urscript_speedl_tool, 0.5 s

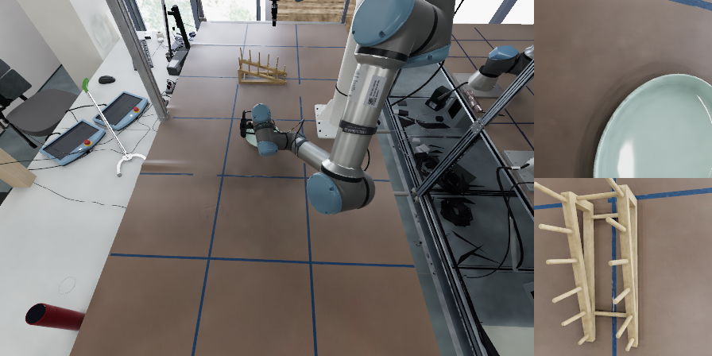R 40 722 1620, -1 97 -24, 4 24 97, 32. L -22 948 903, 2 91 42, 1 -42 91, 26. Camera 1013, 0 82 57, 100 0 0

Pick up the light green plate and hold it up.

speedl(in_tool([0.001, 0.001, 0.000, 0.00, 0.00, 0.00]), a=5) # right
rq_move(161) # right
speedl(in_tool([0.001, -0.001, 0.001, 0.00, -0.01, 0.00]), a=5) # left
rq_move(180) # left
